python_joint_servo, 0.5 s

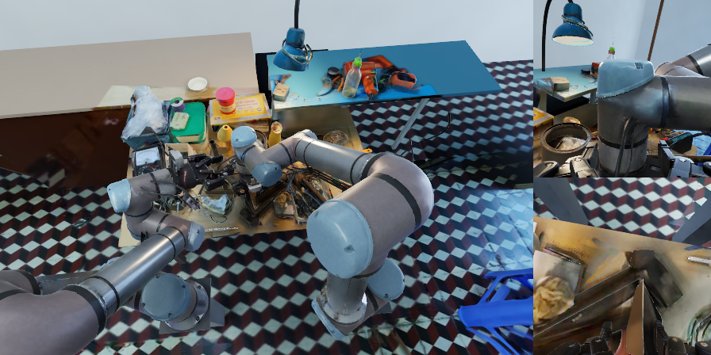R joints 118 -76 113 -118 -88 17, 358 51 63, -14 -3 -99, -20 98 0, 45. L joints 67 -106 152 -203 -127 184, 349 122 300, 45 -84 -32, -84 -51 17, 64. Camera -118 30 1006, 50 -3 -86, -8 -100 -1
right.servo_j([2.057, -1.323, 1.964, -2.068, -1.528, 0.289])
right.gripper.move(0.045)
left.servo_j([1.168, -1.857, 2.650, -3.546, -2.213, 3.219])
left.gripper.move(0.064)

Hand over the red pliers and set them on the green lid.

right.servo_j([2.058, -1.314, 1.974, -2.088, -1.529, 0.290])
right.gripper.move(0.046)
